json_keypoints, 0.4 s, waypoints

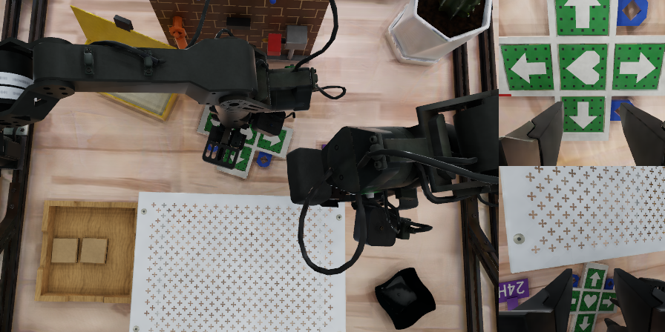R -78 -111 216, -20 44 -88, 1 89 45, 28. L 56 19 74, 1 2 -100, -96 27 0, 37. Camera -116 -12 742, 14 0 -99, 3 -100 0
{"right": {"points": [-54.6, -163.2, 321.6, -78.2, -132.1, 205.6, -77.9, -89.0, 227.1]}, "left": {"points": [54.7, 16.5, 193.7, 28.0, 26.6, 73.6, 83.4, 11.3, 73.8]}}

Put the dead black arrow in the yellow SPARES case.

{"right": {"points": [-54.4, -163.2, 321.6, -78.2, -131.8, 205.7, -77.9, -89.1, 227.1]}, "left": {"points": [-0.5, 159.5, 243.0, -43.0, 176.1, 125.2, 34.6, 162.2, 121.7]}}
